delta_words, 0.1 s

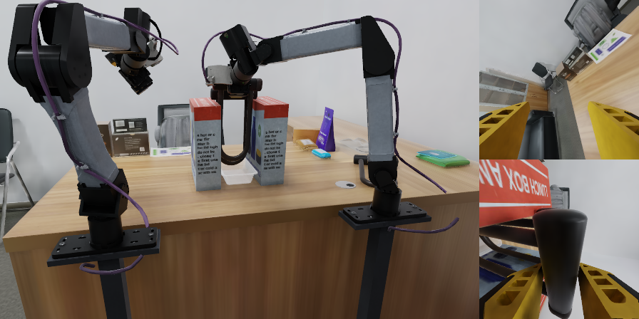R -16 53 985, -21 31 93, -4 -95 30, 41. L -333 25 931, -46 33 82, 60 80 1, 76. Camera 372, 0 30 96, 100 0 0

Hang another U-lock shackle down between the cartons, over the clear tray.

R left 4 down 19 away 10 tipaway 2 cw 2 tipright 1 close 11 L right 0 open 1
